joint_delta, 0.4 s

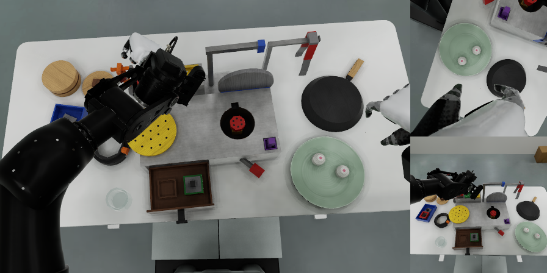R joints 78 -89 5 110 -93 21 14, 349 -332 210, 3 17 -99, 93 36 9, 51, tips 0 115 196, 2 182 210, -15 120 159, -37 126 155, -58 132 150. L joints -99 1 29 -51 57 -30 39, 548 150 127, 1 37 -93, 99 -15 -5, 45, tips 5 97 200, 6 175 212, 18 115 159, 40 119 155, 62 123 151. Camera 146 -8 861, 30 2 -95, -5 -100 -4

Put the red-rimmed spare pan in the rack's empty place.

R500500500500500500500504i500500500 L508478545515478527485455i500500500
